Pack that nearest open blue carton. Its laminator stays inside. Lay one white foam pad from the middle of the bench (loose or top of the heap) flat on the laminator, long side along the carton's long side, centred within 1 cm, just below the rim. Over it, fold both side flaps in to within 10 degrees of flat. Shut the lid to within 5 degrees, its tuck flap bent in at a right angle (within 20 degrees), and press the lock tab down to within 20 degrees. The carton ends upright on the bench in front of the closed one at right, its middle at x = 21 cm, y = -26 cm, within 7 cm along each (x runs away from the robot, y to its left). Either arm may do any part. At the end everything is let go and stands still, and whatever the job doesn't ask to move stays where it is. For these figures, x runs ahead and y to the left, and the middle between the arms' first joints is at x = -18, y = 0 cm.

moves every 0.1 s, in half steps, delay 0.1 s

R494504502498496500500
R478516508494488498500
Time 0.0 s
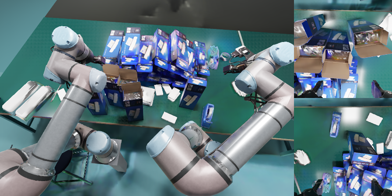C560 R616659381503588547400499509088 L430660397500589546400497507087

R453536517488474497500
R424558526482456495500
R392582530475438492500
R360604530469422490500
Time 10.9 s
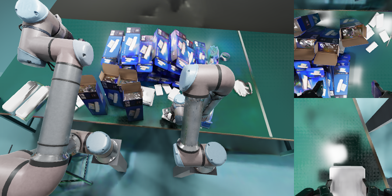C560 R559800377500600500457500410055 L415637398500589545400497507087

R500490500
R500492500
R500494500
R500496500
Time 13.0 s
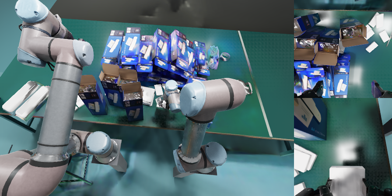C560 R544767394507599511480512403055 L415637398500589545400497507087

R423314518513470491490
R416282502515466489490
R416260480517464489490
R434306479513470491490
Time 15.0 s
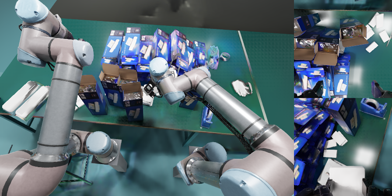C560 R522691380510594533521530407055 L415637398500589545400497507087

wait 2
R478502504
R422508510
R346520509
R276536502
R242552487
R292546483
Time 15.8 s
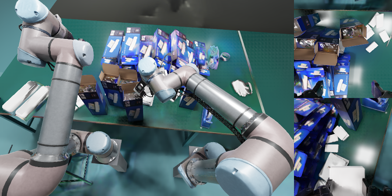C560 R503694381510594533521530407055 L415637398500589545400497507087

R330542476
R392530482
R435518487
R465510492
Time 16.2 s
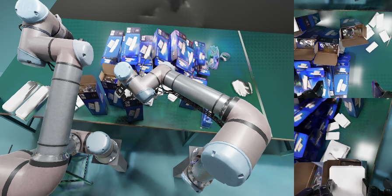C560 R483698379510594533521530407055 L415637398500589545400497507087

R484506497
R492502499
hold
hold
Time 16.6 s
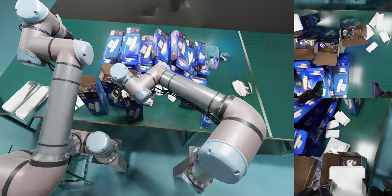C560 R481699378510594533521530407055 L415637398500589545400497507087

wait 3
R506502504
R510502505
R517504511
R523506514
R527506518
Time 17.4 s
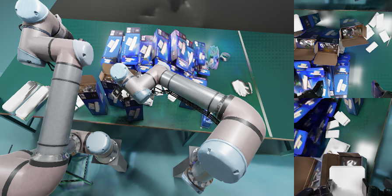C560 R482699379510594533521530407055 L415637398500589545400497507087

R530506520
R532506520502500498490
R534506520
R532506522
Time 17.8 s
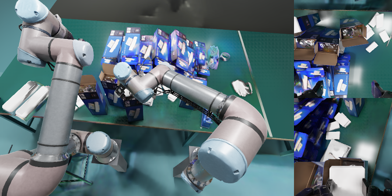C560 R486700381510594533521530407055 L415637398500589545400497507087

R532506522
R522508524
R516510527
R508514524
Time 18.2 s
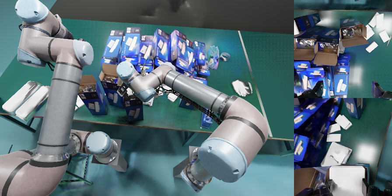C560 R489701384511594533521531407055 L415637398500589545400497507087

R503520518
R500526506
R500528496
R495528488
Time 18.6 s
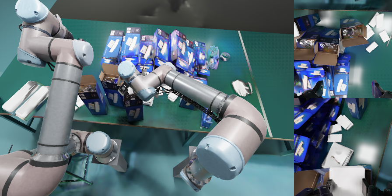C560 R489703386511594534521531407055 L415637398500589545400497507087

R489526483498500504490
R485524481497500510490
R483524483495500516490
R487528487496500522490
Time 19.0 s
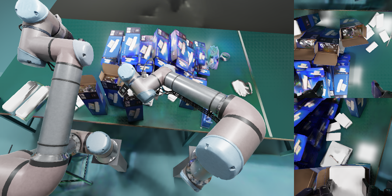C560 R488706384509594533521531407055 L415637398500589545400497507087

R491530491496500526490
R496534494496500522490
R498536496497500516490
R500536498499500508490
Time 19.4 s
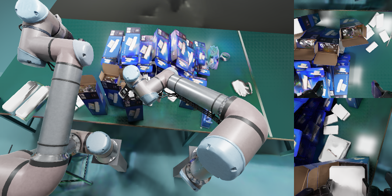C560 R486710383500595531517531406055 L415637398500589545400497507087

R500536500500500502490
R502532500
R502530500500500496490
R502522500
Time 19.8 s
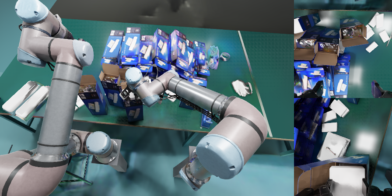C560 R486714383498595531517531406055 L415637398500589545400497507087

R500516498
R500510498
R500506498
R500504498500498500518
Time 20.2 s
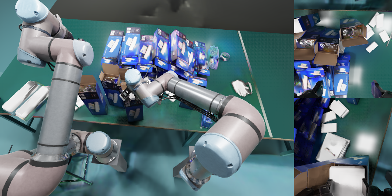C560 R486715383500595531517531406055 L415637398500589545400497507087

R500504498500498500518
R500502498500498500518
R500502500500500500518
R500500500500500500512
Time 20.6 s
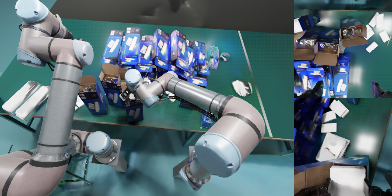C560 R487716383500595531518531406073 L415637398500589545400497507087

hold
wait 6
R500490496
R500480494
R501452486
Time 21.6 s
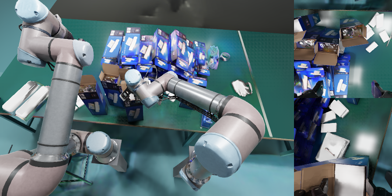C560 R487716383500595531518530406072 L415637398500589545400497507087

R500424478
R501432480
R501448484
R499468490
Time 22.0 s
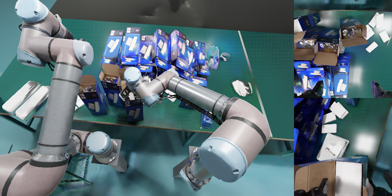C560 R487709381500595531518530406072 L415637398500589545400497507087

R500482496
R500490498
hold
hold
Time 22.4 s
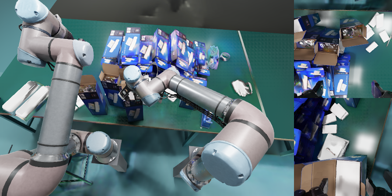C560 R487706380500595531518531406072 L415637398500589545400497507087

R500504502
R500506502
R500506502
R500506502
R502506500
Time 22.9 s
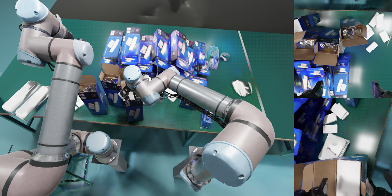C560 R486706380499595531518531407072 L415637398500589545400497507087

R502506500
hold
hold
hold
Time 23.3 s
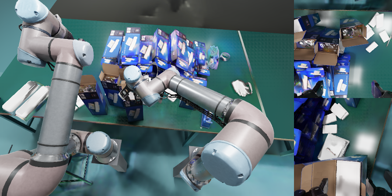C560 R487706380500595531518531406072 L415637398500589545400497507087

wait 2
R504498502498500500494
R510498503498500500494
R520496505494500500482
R529496506492500503482
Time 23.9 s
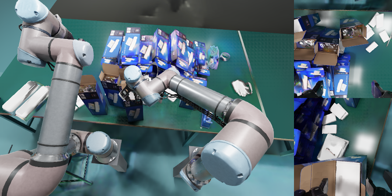C560 R487707380500595530518530406068 L415637398500589545400497507087

R535494508490500503474
R539496507490500503475
R541496509490500503473
R543496509490500503476
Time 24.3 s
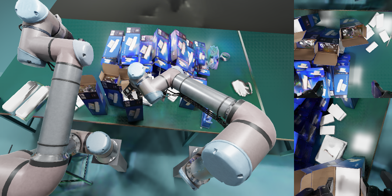C560 R492706381499596526517526405045 L415637398500589545400497507087

R543496509490500503473
R543496509488500503476
R543496509488500503473
R543496509488500503476
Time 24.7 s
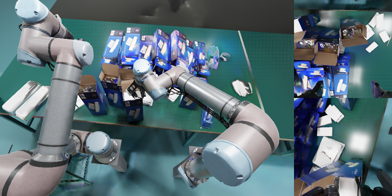C560 R497706382498598522517522404021 L415637398500589545400497507087

R537502507490500501480
R532508506492500501483
R522520504494500500492
R514528503496500500495
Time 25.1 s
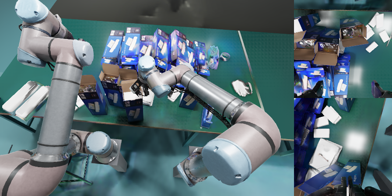C560 R501707383497598518517518403002 L415637398500589545400497507087

R506534502
R500536500
R490530499
R480522497
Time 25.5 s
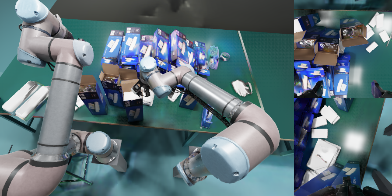C560 R502711383497599517517517403000 L415637398500589545400497507087

R471514494
R463508493
R462508495
R460508495
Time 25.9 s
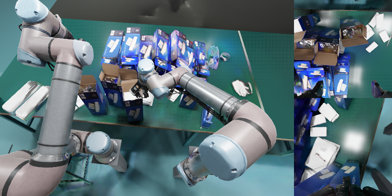C560 R498713382497599516517516403000 L415637398500589545400497507087

R462514495
R464520497
R470524496
R476524498
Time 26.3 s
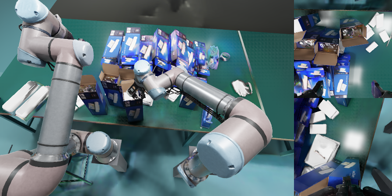C560 R494715382497599516517516403000 L415637398500589545400497507087

R484516499
R490508499
R490476499
R490444499
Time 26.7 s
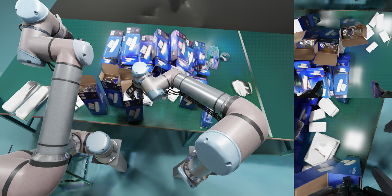C560 R492716382497599516517517403000 L415637398500589545400497507087

R488426499
R488414499
R492432499
R494452500
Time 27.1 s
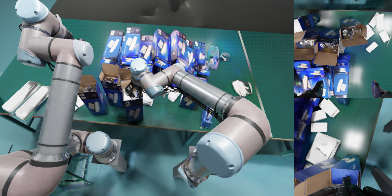C560 R491709381497599516517516403000 L415637398500589545400497507087

R496470500
R498484500
R498490500
R498492500
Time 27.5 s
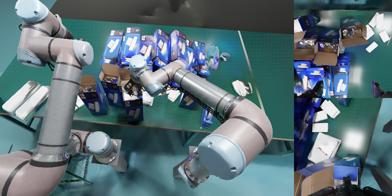C560 R491706381497599516517516403000 L415637398500589545400497507087

R498494500
R500496500
hold
hold
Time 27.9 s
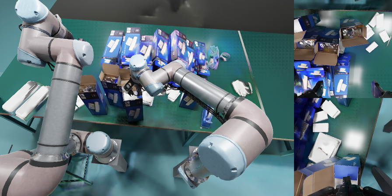C560 R490705381497599517517517403000 L415637398500589545400497507087

R462500499
R379498489
R295502469
R272506458
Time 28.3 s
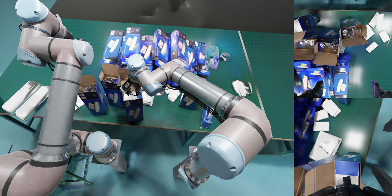C560 R483704381497599517517517403000 L415637398500589545400497507087

R317508461
R377510469
R432508481
R467508490
